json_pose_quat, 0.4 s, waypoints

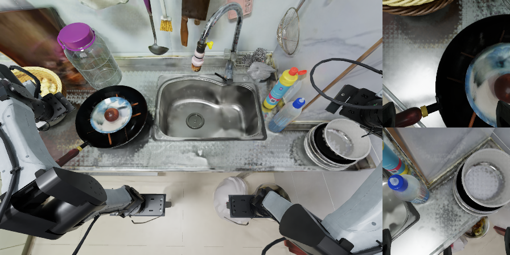R 216 -394 334, 45 -33 -83, -60 -80 0, 98. L 268 475 236, 34 35 -87, 70 -72 -2, 86. Camera 4 8 709, 42 2 -91, 1 -100 -2
{"right": {"position": [0.216, -0.394, 0.334], "rotation": [0.091, 0.907, -0.303, 0.279], "gripper": 0.098}, "left": {"position": [0.268, 0.475, 0.236], "rotation": [0.104, -0.896, -0.363, -0.233], "gripper": 0.086}}

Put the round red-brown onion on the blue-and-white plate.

{"right": {"position": [0.217, -0.394, 0.334]}, "left": {"position": [0.261, 0.484, 0.237], "rotation": [0.097, -0.898, -0.365, -0.227]}}
